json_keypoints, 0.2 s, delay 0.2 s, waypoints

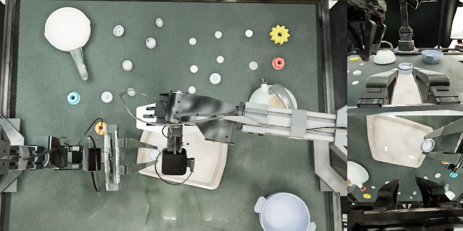R 82 -6 119, 0 0 -100, 0 100 0, 39. L 2 42 96, 1 -100 8, -100 -1 0, 25. Camera 7 17 856, 11 -3 -99, 0 -100 3
{"right": {"points": [82.3, -5.4, 239.4, 82.4, -35.7, 119.5, 82.4, 23.7, 119.3]}, "left": {"points": [0.2, 161.9, 86.4, -20.8, 42.1, 95.8, 23.8, 42.6, 95.8]}}

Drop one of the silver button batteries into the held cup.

{"right": {"points": [132.0, -35.5, 209.4, 132.4, -65.4, 89.5, 132.5, -6.4, 89.3]}, "left": {"points": [-0.7, 161.9, 85.3, -17.0, 42.1, 95.9, 18.2, 42.5, 95.8]}}
